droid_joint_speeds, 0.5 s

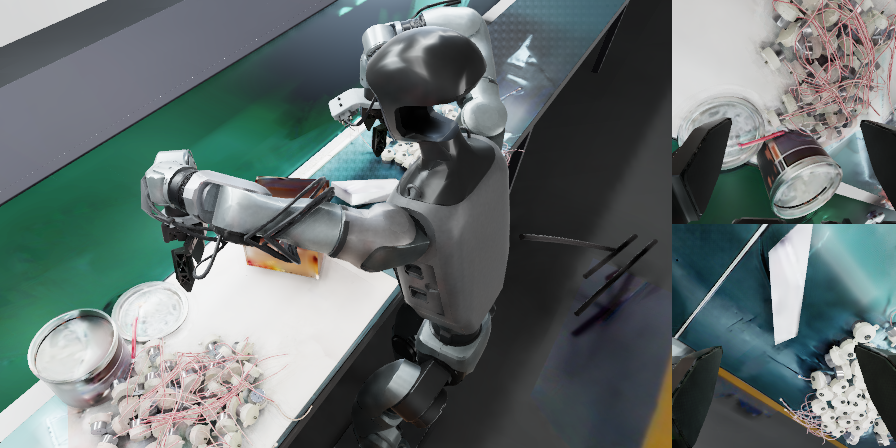R joints -125 -74 101 -9 92 81 23, 237 -192 171, -1 -1 -100, 71 -71 0, 81. L joints -127 62 -137 36 -28 -46 -90, 272 271 178, -26 28 -93, -61 69 38, 81. Camera -207 530 833, 40 -54 -74, -80 -60 0

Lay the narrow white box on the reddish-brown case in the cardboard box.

[0.04, 0.01, 0.00, 0.01, 0.03, -0.03, -0.06, 0.12, 0.01, 0.00, 0.00, 0.00, 0.00, 0.00, 0.00, 0.00]
